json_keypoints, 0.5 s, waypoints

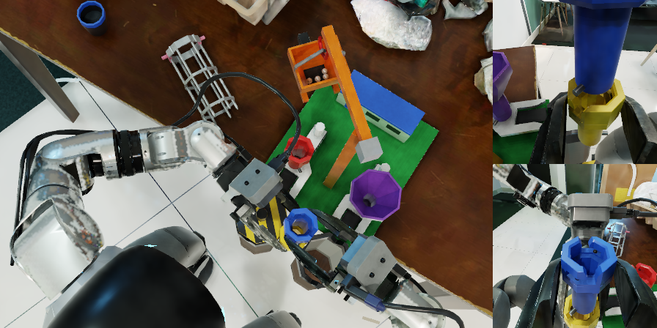R 208 -43 208, -3 100 -9, 100 3 -2, 40. L 205 -35 123, -6 -98 -17, -100 5 2, 40. Camera 82 -61 987, 18 16 -97, 66 -75 0
{"right": {"points": [211.2, -162.5, 219.0, 177.6, -43.9, 208.8, 237.5, -42.2, 207.7]}, "left": {"points": [211.7, 82.7, 143.0, 175.0, -33.7, 123.3, 234.9, -36.9, 122.0]}}

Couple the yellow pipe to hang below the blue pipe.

{"right": {"points": [210.8, -162.4, 195.0, 197.3, -43.3, 184.4, 217.3, -42.7, 184.1]}, "left": {"points": [210.4, 83.0, 142.8, 195.0, -34.7, 122.4, 215.0, -35.5, 122.0]}}
